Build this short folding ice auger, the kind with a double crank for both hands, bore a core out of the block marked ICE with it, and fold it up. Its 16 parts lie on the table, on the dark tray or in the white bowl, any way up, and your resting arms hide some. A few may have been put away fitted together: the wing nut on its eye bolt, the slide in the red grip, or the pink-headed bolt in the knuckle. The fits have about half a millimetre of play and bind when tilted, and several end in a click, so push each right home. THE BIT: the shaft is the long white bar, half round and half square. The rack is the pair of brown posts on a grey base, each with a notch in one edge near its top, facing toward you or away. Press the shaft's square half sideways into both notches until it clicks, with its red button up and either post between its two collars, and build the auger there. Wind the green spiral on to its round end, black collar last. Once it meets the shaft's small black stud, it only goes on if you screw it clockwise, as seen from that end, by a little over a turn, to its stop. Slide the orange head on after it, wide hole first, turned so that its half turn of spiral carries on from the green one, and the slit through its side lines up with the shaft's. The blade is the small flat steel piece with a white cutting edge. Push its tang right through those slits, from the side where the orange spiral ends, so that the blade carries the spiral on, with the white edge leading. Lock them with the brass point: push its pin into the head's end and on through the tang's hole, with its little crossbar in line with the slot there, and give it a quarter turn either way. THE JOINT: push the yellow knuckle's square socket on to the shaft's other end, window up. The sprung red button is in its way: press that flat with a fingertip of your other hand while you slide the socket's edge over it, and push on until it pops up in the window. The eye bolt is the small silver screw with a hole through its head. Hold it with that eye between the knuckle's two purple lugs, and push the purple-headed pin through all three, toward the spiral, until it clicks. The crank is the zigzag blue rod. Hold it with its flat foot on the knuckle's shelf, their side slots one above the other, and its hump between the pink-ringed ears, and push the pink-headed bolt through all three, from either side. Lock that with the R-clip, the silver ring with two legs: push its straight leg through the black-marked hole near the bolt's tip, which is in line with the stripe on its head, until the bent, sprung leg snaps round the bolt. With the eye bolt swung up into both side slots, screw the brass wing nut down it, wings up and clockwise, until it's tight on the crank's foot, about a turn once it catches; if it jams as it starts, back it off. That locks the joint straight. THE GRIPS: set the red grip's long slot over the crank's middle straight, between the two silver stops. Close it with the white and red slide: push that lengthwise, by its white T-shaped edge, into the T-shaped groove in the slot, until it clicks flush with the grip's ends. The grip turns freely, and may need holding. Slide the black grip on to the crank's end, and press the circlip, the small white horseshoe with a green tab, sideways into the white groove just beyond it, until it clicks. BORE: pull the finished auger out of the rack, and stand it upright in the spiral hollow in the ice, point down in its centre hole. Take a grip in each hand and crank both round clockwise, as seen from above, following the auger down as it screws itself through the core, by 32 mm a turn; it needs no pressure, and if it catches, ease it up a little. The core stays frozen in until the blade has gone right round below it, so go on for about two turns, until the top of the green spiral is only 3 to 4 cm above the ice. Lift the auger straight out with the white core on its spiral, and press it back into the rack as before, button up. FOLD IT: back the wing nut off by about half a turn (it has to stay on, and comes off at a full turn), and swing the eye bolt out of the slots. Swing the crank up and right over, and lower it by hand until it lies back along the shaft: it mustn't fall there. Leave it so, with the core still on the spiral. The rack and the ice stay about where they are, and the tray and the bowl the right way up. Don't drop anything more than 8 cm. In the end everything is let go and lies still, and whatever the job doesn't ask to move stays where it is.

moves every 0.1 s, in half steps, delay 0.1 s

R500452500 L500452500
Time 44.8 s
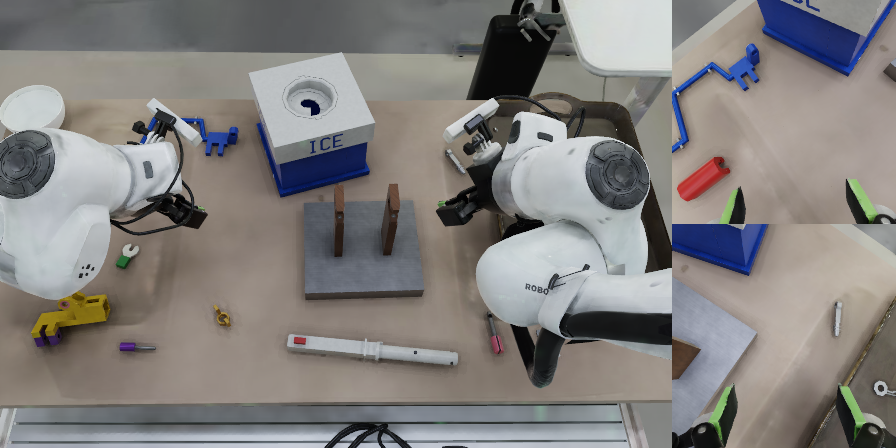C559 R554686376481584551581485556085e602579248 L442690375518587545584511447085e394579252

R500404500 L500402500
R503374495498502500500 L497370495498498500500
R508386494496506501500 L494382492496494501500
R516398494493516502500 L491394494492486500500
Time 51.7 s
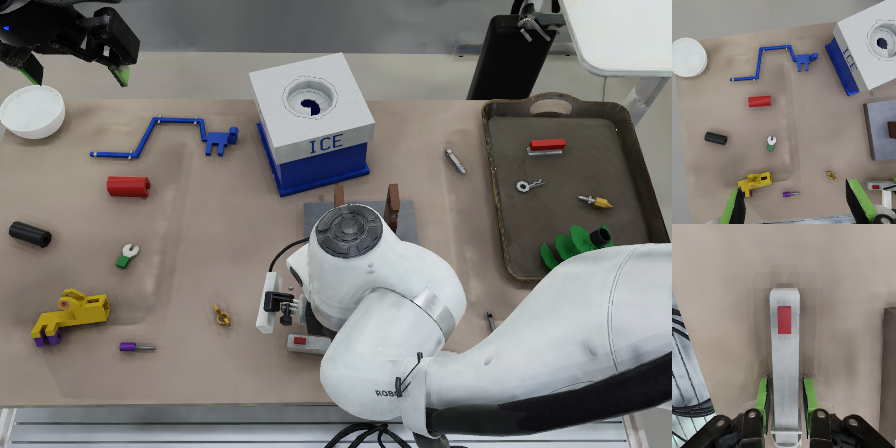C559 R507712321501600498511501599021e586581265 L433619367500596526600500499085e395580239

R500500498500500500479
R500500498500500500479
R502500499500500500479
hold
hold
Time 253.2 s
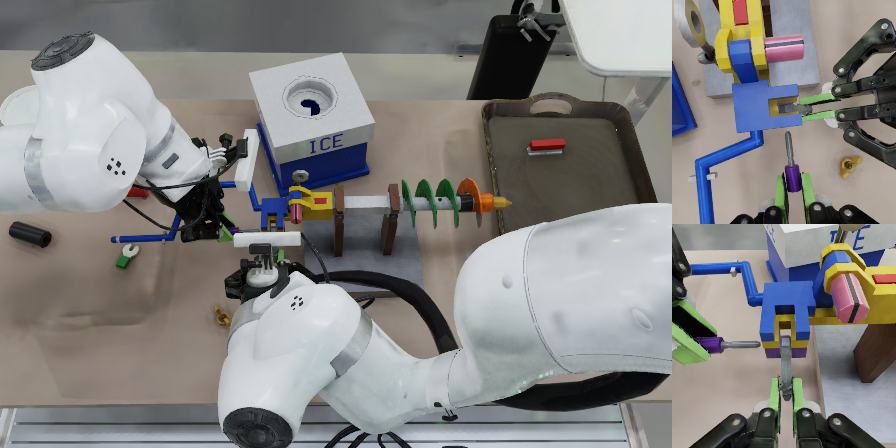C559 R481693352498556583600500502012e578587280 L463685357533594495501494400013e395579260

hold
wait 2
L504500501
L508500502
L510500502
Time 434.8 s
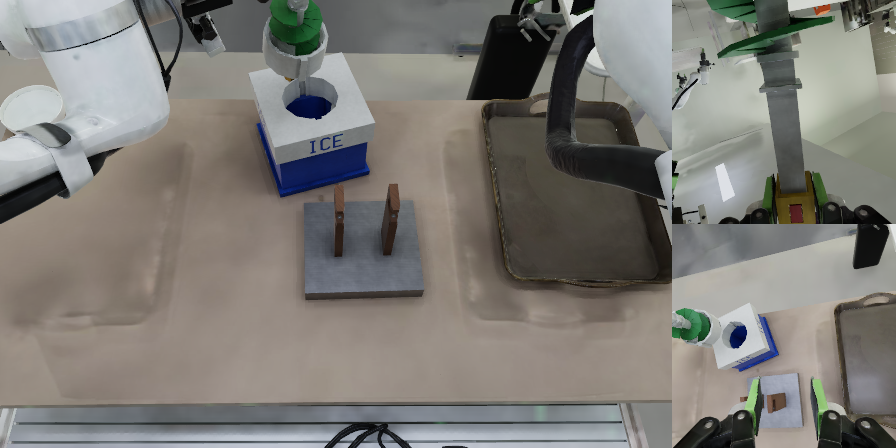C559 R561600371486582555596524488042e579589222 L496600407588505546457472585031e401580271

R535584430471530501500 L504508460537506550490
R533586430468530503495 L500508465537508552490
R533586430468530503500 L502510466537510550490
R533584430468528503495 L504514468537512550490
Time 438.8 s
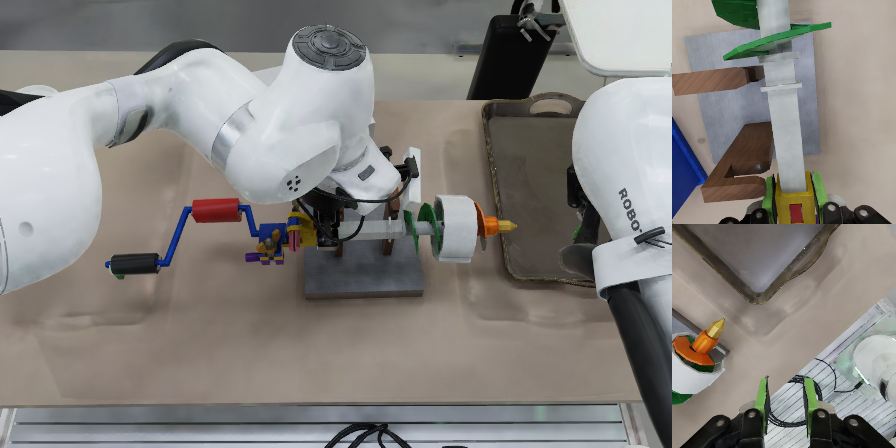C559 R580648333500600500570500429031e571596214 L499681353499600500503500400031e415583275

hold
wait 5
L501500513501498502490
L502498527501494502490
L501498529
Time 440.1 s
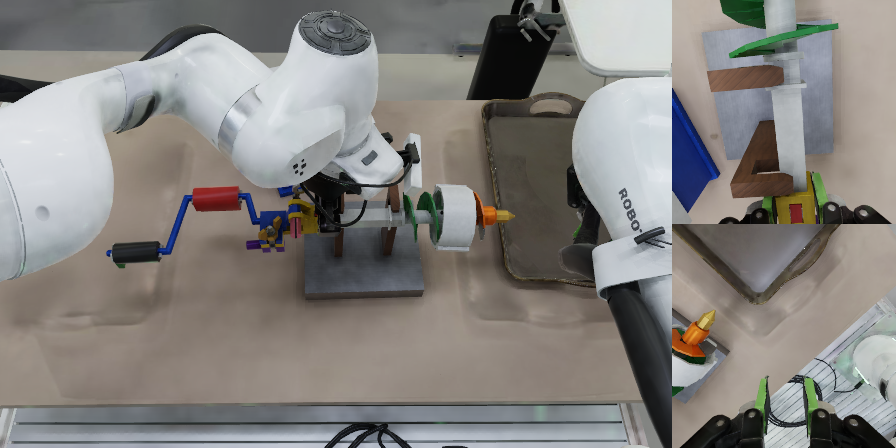C559 R580648333500600500570500429031e571596214 L500680360498600501506502400031e417585278

L500502518
L500502510
L499502514
L500502516
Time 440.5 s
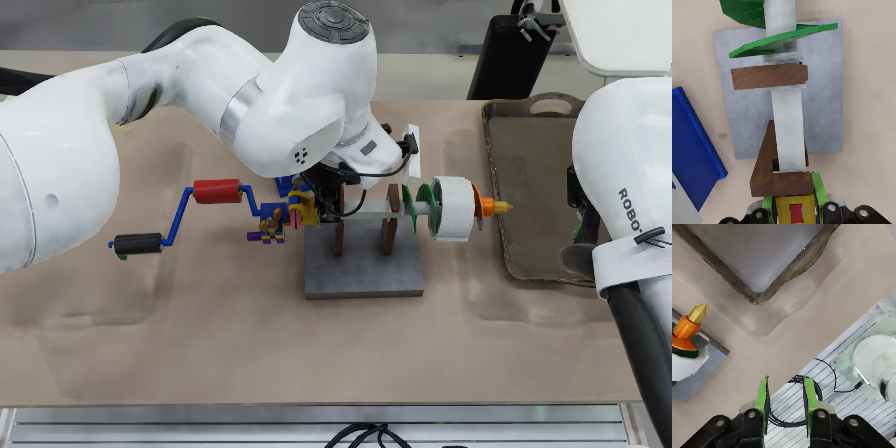C559 R580648333500600500570500429031e571596214 L499680363498600501506501400031e418586280

L500502516
L500502508
hold
hold
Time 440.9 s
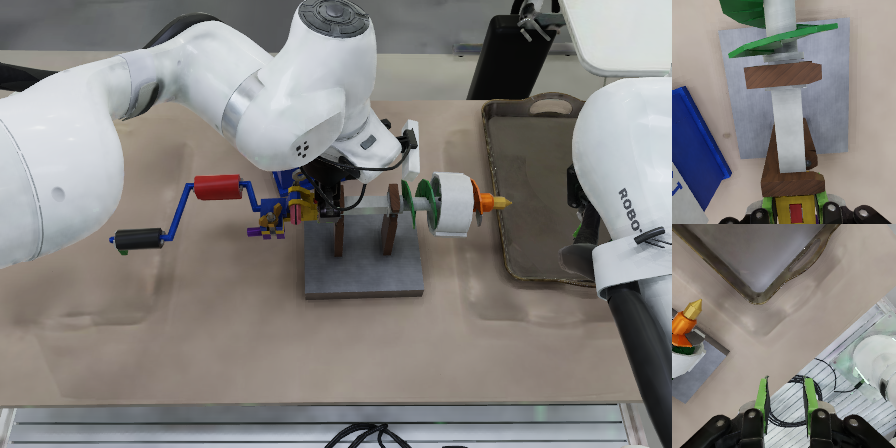C559 R580648333500600500570500429031e571596214 L499680364498600501506501400031e418586281

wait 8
L500500502500500500514
L501500502500500500507
L502500500500502500513
L499504494498502500507
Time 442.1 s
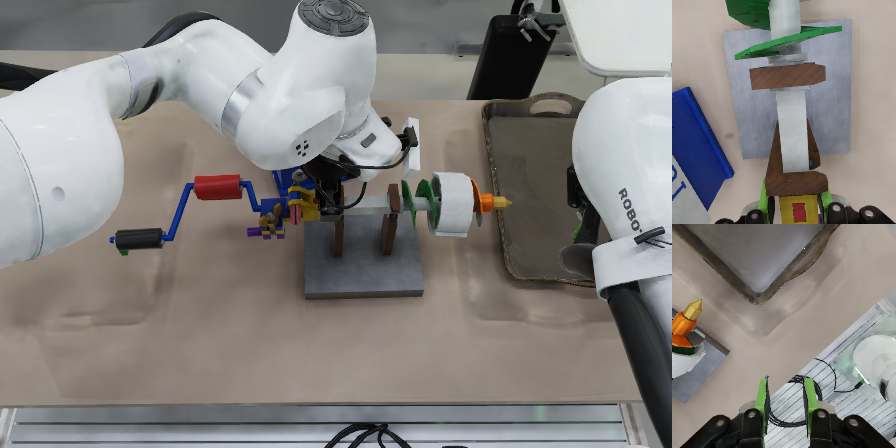C559 R580648333500600500570500429031e571596214 L500680365498600502505502400038e418586281

L498506493498500500505
L499504494
L500502492
L500502492
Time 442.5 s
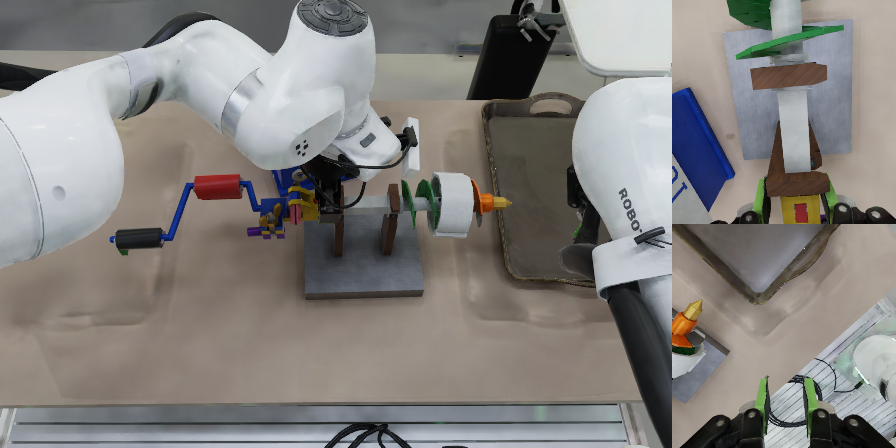C559 R580648333500600500570500429031e571596214 L500680365498600502505502400044e418586281

L498502493
hold
hold
hold
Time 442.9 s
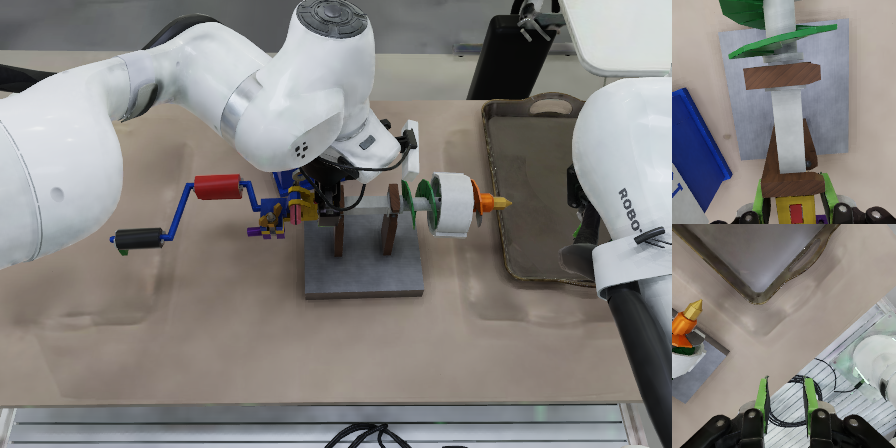C559 R580648333500600500570500429031e571596214 L500680364498600501505501400044e418586281

hold
L500468500
L502436499
L502416499
L500424498
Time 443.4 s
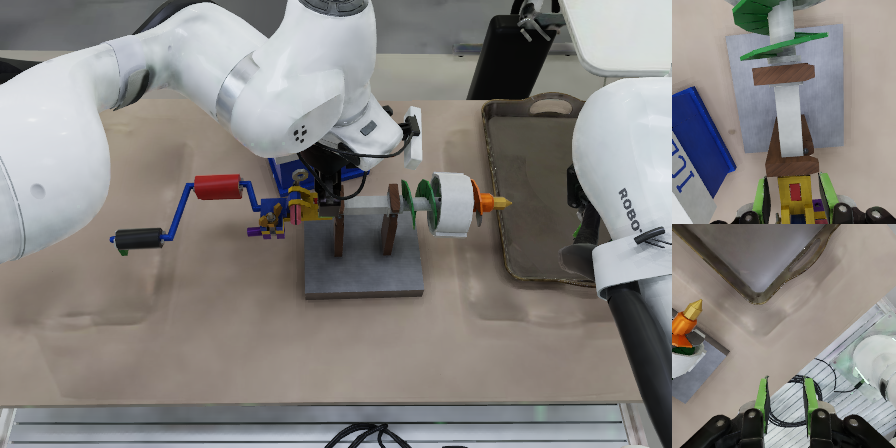C559 R580648333500600500570500429031e571596214 L500672364499600502505502400044e417585280

L492442498498488501500
L480448497496474501500
L456464494494450501500
L440478492490432500500
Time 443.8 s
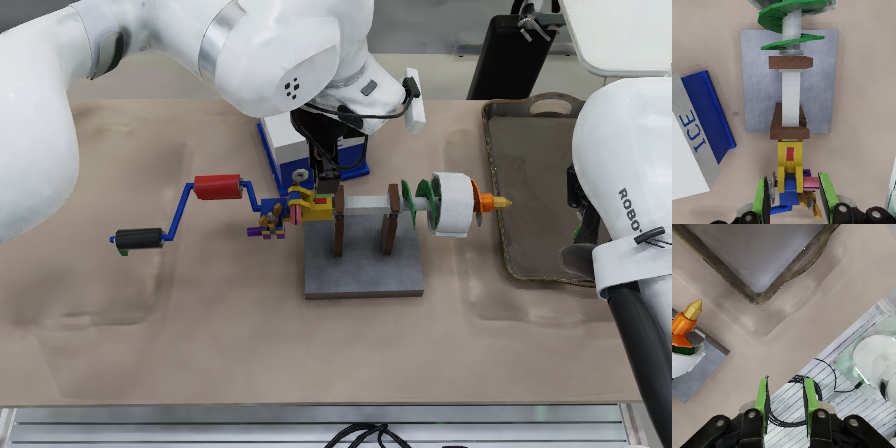C559 R580648333500600500570500429031e571596214 L496659363498600499521499402044e415584278

L429488489490424500500
L431488489490422500500
L431488486490422500500
L433490488490422500500
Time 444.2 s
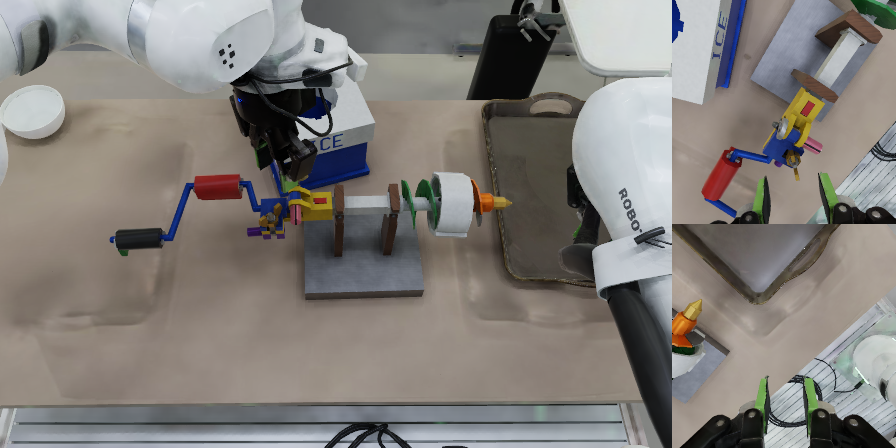C559 R580648333500600500570500429031e571596214 L480655361502599490576492435044e407581272

L433494488487422503500
L437498487486422505500
L441502488484422506500
L442504486484422508500
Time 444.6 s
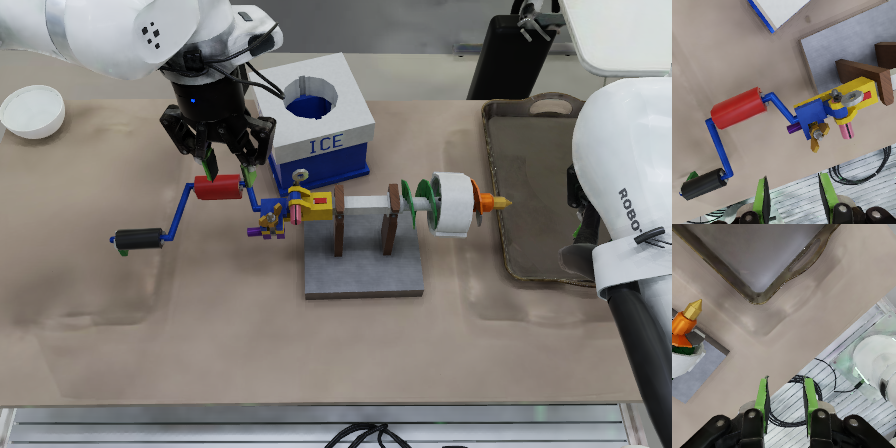C559 R580648333500600500570500429031e571596214 L466655359507598482599491492044e401580267

L439506487484424508500
L441506488484424508500
L442510486483424510500
L443514490481424512500
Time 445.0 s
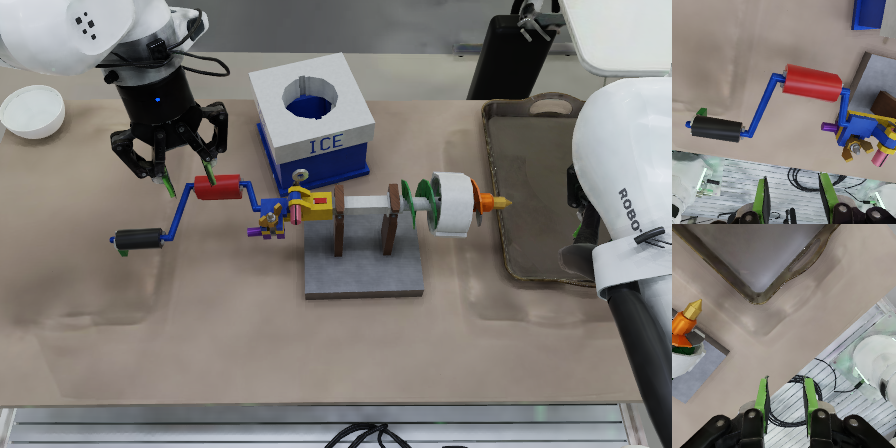C559 R580648333500600500570500429031e571596214 L454656357512596476590499543044e397579264

L448522494480424514500
L448528496480426514500
L450532496480426516500
L450534496477426517500
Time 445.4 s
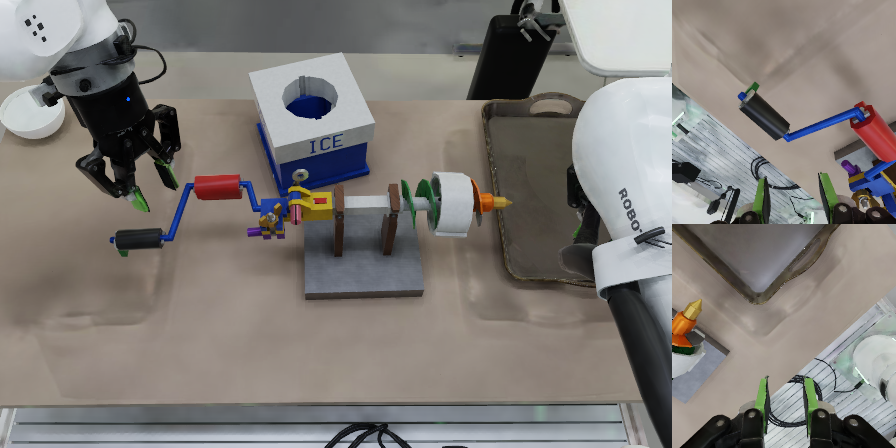C559 R580648333500600500570500429031e571596214 L442661355518594470551517584044e395579262

L451538498477426517500
L452538501477426517500
L473522502487458509500
L496506501498492501500
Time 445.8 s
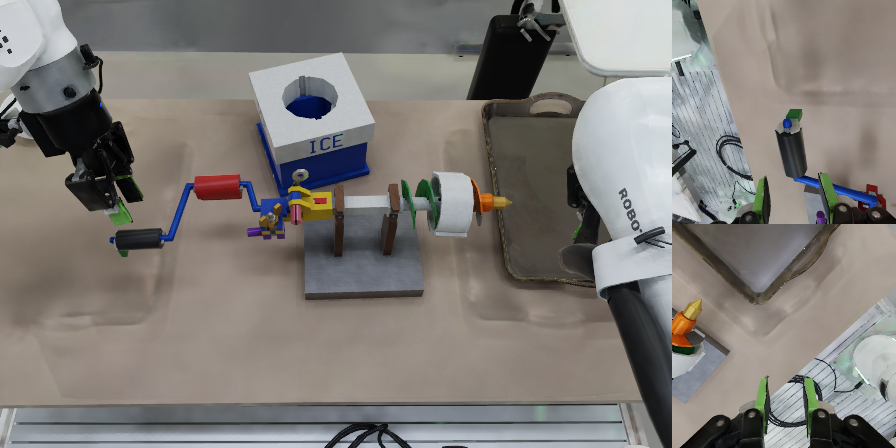C559 R580648333500600500570500429031e571596214 L431668355524591466499536593044e394579263

L508498502
hold
hold
hold
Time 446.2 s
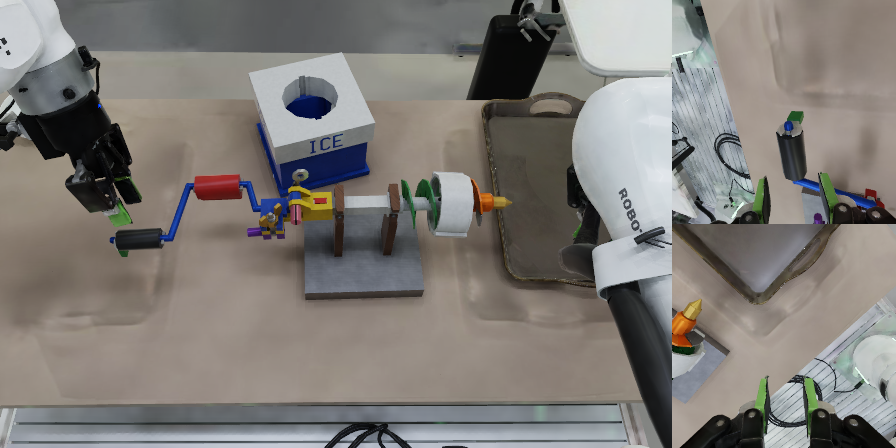C559 R580648333500600500570500429031e573595215 L432668355524591466499535594044e394579263

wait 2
R495496503e506498501
R481486512501498502500e523486506
R461472524501496504500e547470518
R443462533501494506500e572456534
R430456543499492506500e584448553
R416454550498494508500e585448572
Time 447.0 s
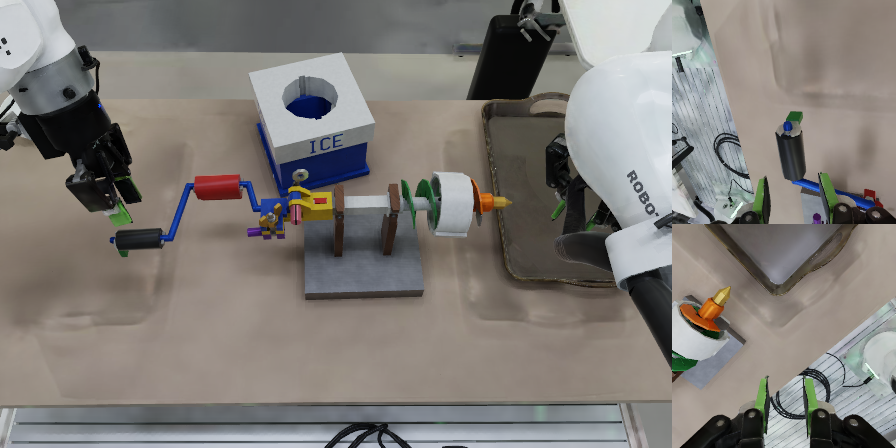C559 R570642338496600501573503431031e581590219 L432668355524591466499535594044e394579263

R404458557496496507500e580450595
R392468563495498505500e567458615
R378480563493498502500e547466631
R364494562e521480637
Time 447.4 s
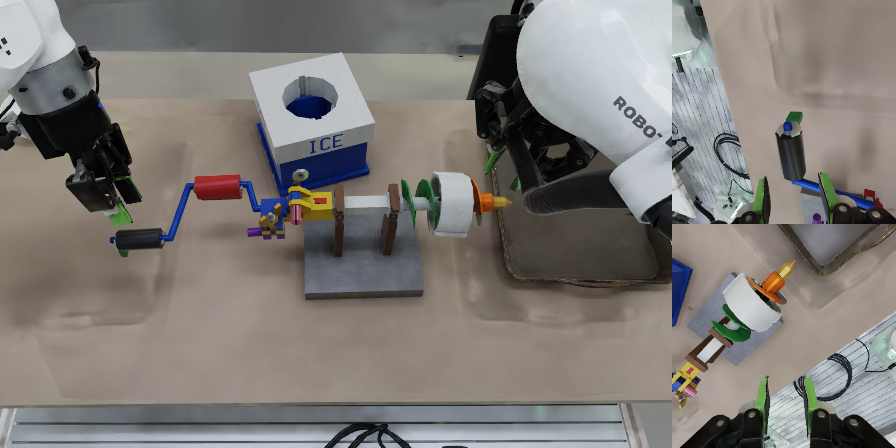C559 R545635351491600497575505434031e594581242 L432668355524591466499535594044e394579263

R355510556497502497500e492494636
R347528545498504493500e465506629
R344540534498506491500e441518617
R347548521500506490500e427528598
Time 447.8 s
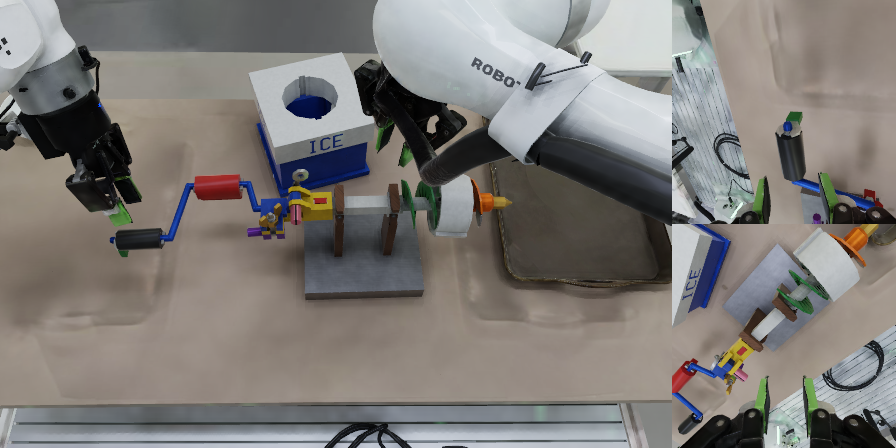C559 R513641359494600495574501432031e590581266 L432668355524591466499535594044e394579263

R357552505502504490500e420532575
R372552494505504489500e419534553
R395546491506504491500e428532534
R425532494506502493500e447526522
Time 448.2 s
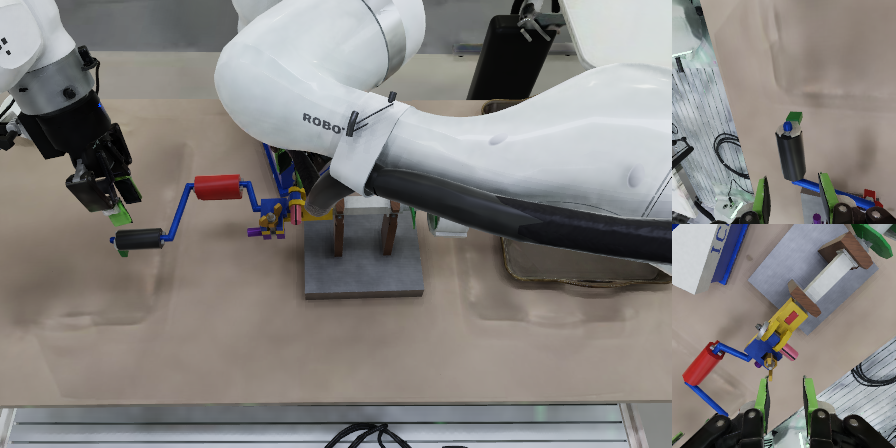C559 R485652358501600498572497430031e576587279 L432668355524591466499535594044e394579263

R459518498e471516511
R487504501e489506503
hold
hold
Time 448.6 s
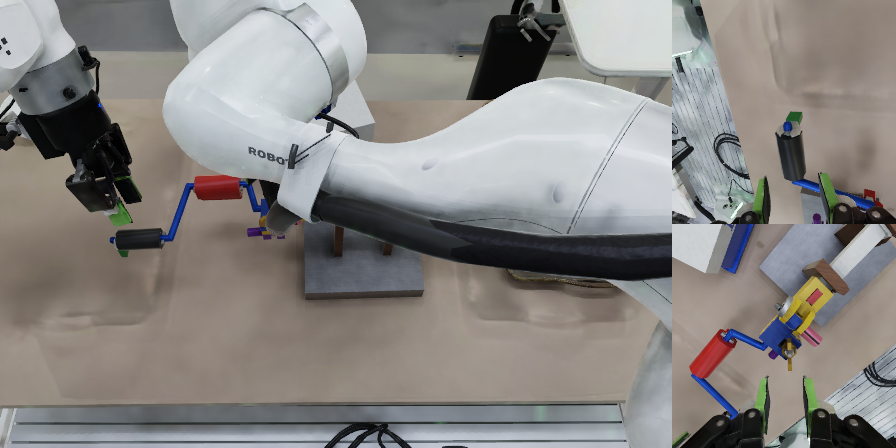C559 R480654357503600499572497430031e571589281 L432668355524591466499535594044e394579263

hold
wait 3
R500528500 L506520493
R502554500 L510538486502498500500
R500546500 L509534488
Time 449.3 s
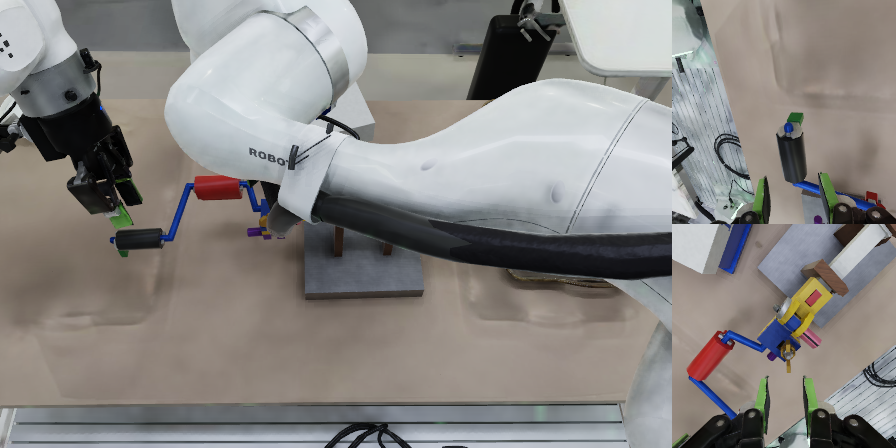C559 R480658357503600499572497430031e571589281 L433670354524591466499536593044e394579263

R500534500501500502500 L509522490
R502528499 L506516491
R504542499 L509524490
R501526502 L507516496
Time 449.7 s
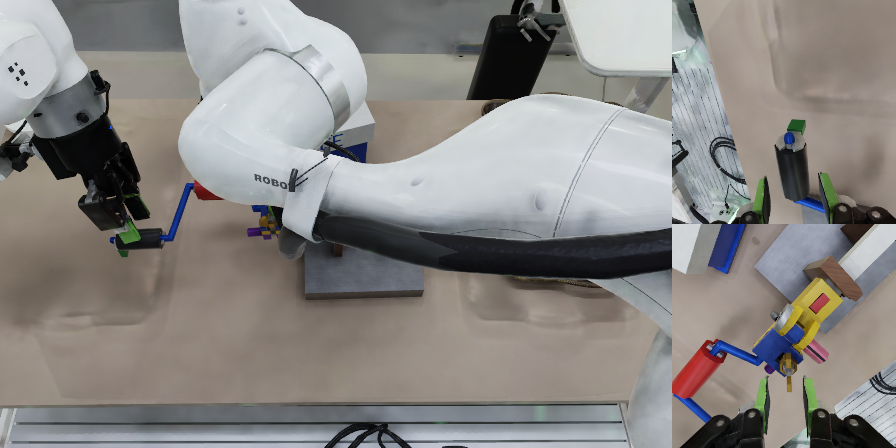C559 R481667357503600499572497430031e571589281 L434677352524591467498535594044e394579262

R500514502501500502500 L505510497
R500516500 L505510495
R502522499 L505514495
R502514500 L505510497
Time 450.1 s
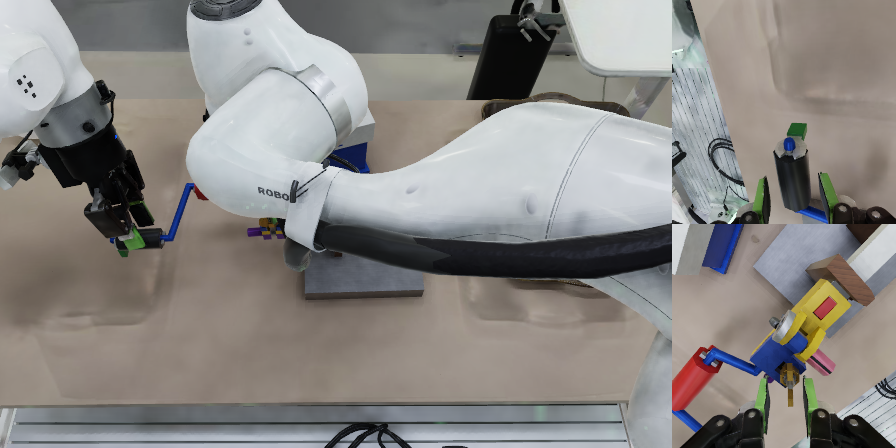C559 R481671357502600499572498430031e571589281 L435679351524591467498535594044e394579262

R502510500 L503508497
R500512500 L505510497
R500516500 L505512495
R500516500 L505512495
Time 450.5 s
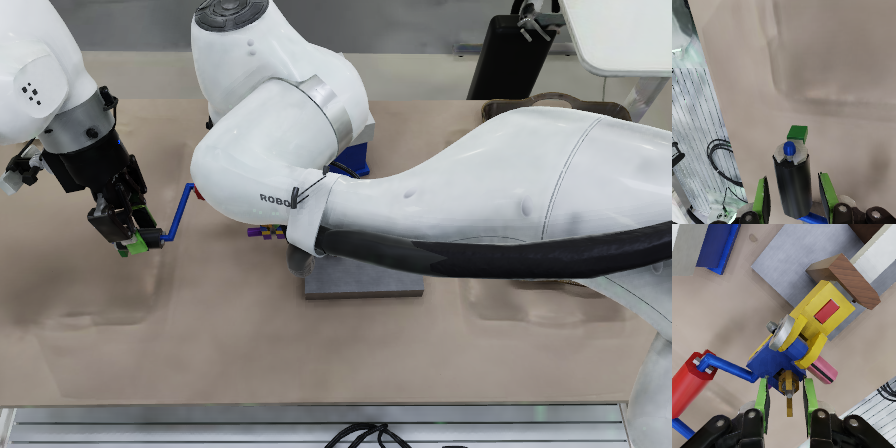C559 R481673357502600499571498430031e571589281 L435680350524591467498535594044e394579262

R500510500 L503508497
L502502500
L502500500
hold
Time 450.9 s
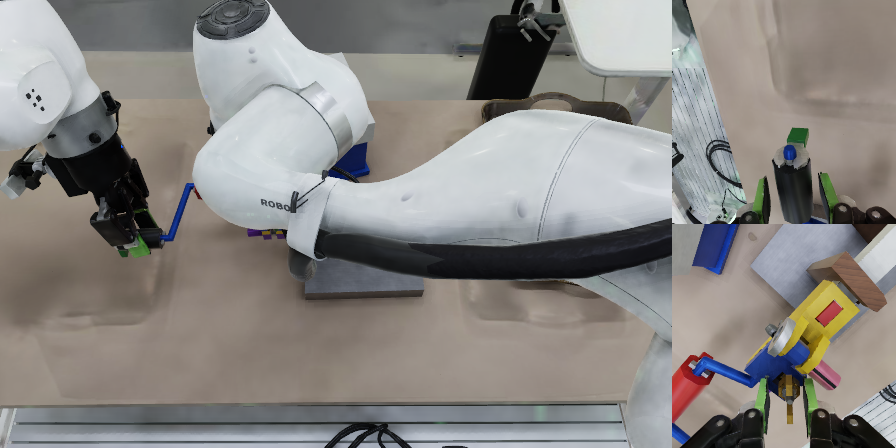C559 R481675357502600499572498430031e571589281 L436681350524591467498534594044e394579262

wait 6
L502500499500498498500
L502502499
hold
hold
hold
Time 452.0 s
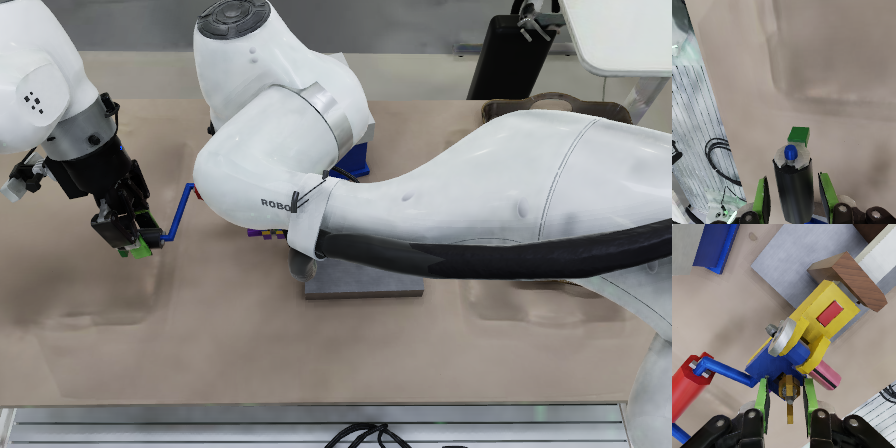C559 R481675357502600499572498430031e571589281 L436682350525591467498534594044e394579261

hold
R500500500500500500469 L500500500500498500460
R500500500500500500469 L500500500500498500460
R500500500500500500472 L500500500500500500460
R497500503502500500481 L500500498500500500468
